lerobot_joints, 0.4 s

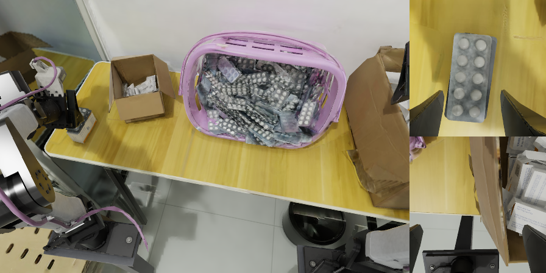R joints -12 85 110 -87 -4 -9, 276 -359 313, 47 -2 -88, -3 -100 0, 87. L joints 37 77 41 -11 26 24, 300 460 96, 76 2 -65, 4 -100 2, 50. Camera -121 17 716, 54 7 -84, 12 -99 0
{"right_j1.pos": -11.5, "right_j2.pos": 85.3, "right_j3.pos": 110.0, "right_j4.pos": -86.7, "right_j5.pos": -4.4, "right_j6.pos": -8.8, "right_grip.pos": 100, "left_j1.pos": 37.4, "left_j2.pos": 77.1, "left_j3.pos": 41.3, "left_j4.pos": -11.2, "left_j5.pos": 26.4, "left_j6.pos": 24.0, "left_grip.pos": 57}

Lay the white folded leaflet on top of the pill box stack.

{"right_j1.pos": -11.5, "right_j2.pos": 85.3, "right_j3.pos": 110.0, "right_j4.pos": -86.7, "right_j5.pos": -4.4, "right_j6.pos": -8.8, "right_grip.pos": 100, "left_j1.pos": 29.6, "left_j2.pos": 68.2, "left_j3.pos": 50.3, "left_j4.pos": -26.6, "left_j5.pos": 24.6, "left_j6.pos": 25.6, "left_grip.pos": 57}
